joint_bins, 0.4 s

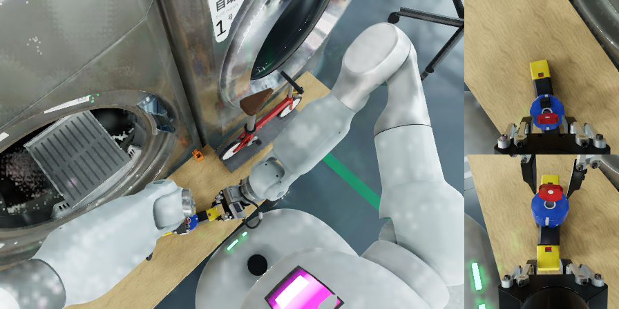R joints 29 49 -105 123 81 -18 18, 311 -6 262, 18 48 -86, 94 -34 1, 36. L joints -60 -80 117 -114 123 -25 -30, 346 74 331, 0 1 -100, 84 -54 -1, 46. Camera 203 13 1180, 23 -20 -95, -66 -75 0

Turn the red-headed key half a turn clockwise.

128 128 128 128 128 128 128 54 114 133 125 123 125 130 117 119
